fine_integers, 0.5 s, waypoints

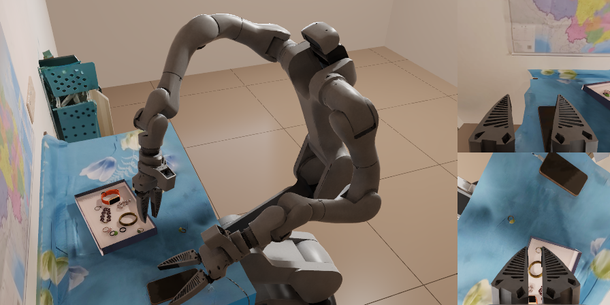R 415 21 68, 14 6 -99, 85 50 15, 36. L 423 336 95, 93 0 -38, 0 -100 0, 119. Base. Camera 525 1131 1060, -27 -78 -56, -95 33 0
41512,2053,6782,15103,26468,1801,3586,42348,33598,9545,-26043,-55,-17515,11881,0,0,0

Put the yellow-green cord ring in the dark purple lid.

31523,6135,6605,13350,28398,-11,3807,42343,33599,9551,-26046,-74,-17484,11884,-20,-7,2
